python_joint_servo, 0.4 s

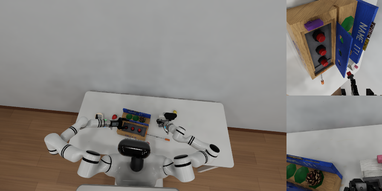R joints 21 78 51 116 32 -53 -115, 390 -160 161, 56 30 -77, 9 -95 -30, 22. L joints -24 -62 134 90 34 40 -219, 328 107 230, 24 -83 -51, 77 -16 62, 44. Camera -112 -28 1396, 51 1 -86, 4 -100 1
right.servo_j([0.363, 1.354, 0.898, 2.019, 0.566, -0.929, -2.011])
right.gripper.move(0.022)
left.servo_j([-0.410, -1.077, 2.340, 1.570, 0.592, 0.701, -3.818])
left.gripper.move(0.044)

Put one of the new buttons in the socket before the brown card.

right.servo_j([0.057, 1.334, 0.899, 2.072, 0.536, -0.519, -2.036])
right.gripper.move(0.011)
left.servo_j([-0.104, -1.257, 2.211, 1.594, 0.496, 0.831, -3.379])
left.gripper.move(0.046)
